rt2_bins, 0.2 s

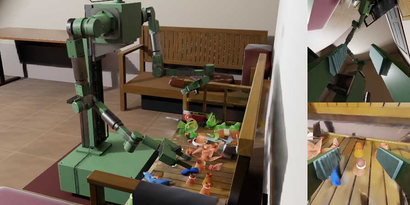R 582 -335 119, 85 23 -47, 25 -97 -2, 68. L 457 79 347, -33 -94 -5, 78 -30 55, 47. Base. Camera 873 -1655 916, -32 88 -34, 94 34 0

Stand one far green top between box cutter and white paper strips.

0 121 125 156 126 128 129 53 128 128 128 128 128 128 118 128 128 128
